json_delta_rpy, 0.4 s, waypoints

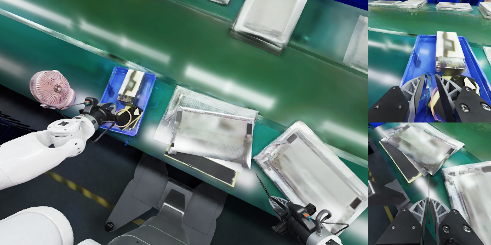R 247 -302 96, 32 42 -85, 79 -61 0, 4. L 317 433 72, 69 18 -70, 26 -97 0, 23. Camera 221 33 723, 24 12 -96, 42 -91 0

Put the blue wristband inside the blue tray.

{"right": {"position": {"x": 0.0, "y": 0.0, "z": -0.1}, "grip": 0.00}, "left": {"position": {"x": -0.1, "y": 4.2, "z": 80.8}, "rotation": {"roll": 0.2, "pitch": -0.6, "yaw": -14.9}, "grip": 0.30}}
